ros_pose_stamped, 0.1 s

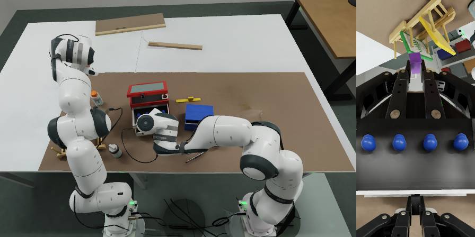R 393 204 130, 42 5 -91, 13 -99 0, 13. L 491 610 248, -63 25 -73, -52 -84 16, 19. Camera -143 49 1130, 51 0 -86, 0 -100 -1
right_pose: {position: {x: 0.3933, y: 0.2040, z: 0.1296}, orientation: {x: -0.974, y: -0.062, z: -0.218, w: 0.013}}
right_gripper: {position: 0.0134}
left_pose: {position: {x: 0.4910, y: 0.6096, z: 0.2477}, orientation: {x: -0.886, y: 0.282, z: 0.366, w: 0.027}}
left_gripper: {position: 0.0186}

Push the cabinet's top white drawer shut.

right_pose: {position: {x: 0.4010, y: 0.2072, z: 0.1288}, orientation: {x: -0.975, y: -0.062, z: -0.214, w: 0.011}}
right_gripper: {position: 0.0002}
left_gripper: {position: 0.0001}
